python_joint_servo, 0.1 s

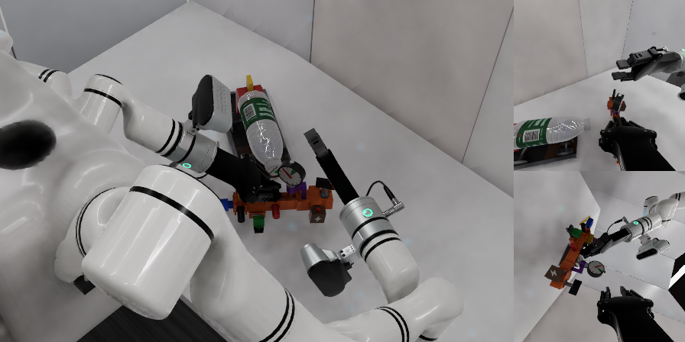R joints 21 108 -88 -41 -54 -77 309, 406 -69 217, 42 91 -2, -35 18 92, 33. L joints -22 -108 141 103 177 46 -217, 356 -29 111, 56 -52 -64, -66 -75 2, 8. Camera -194 -531 1012, 47 46 -75, 70 -71 0
right.servo_j([0.363, 1.892, -1.531, -0.712, -0.950, -1.344, 5.390])
right.gripper.move(0.033)
left.servo_j([-0.379, -1.892, 2.466, 1.803, 3.085, 0.797, -3.794])
left.gripper.move(0.008)

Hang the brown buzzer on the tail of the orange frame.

right.servo_j([0.364, 1.892, -1.530, -0.710, -0.948, -1.347, 5.389])
right.gripper.move(0.032)
left.servo_j([-0.344, -1.964, 2.490, 1.673, 3.098, 0.680, -3.689])
left.gripper.move(0.000)
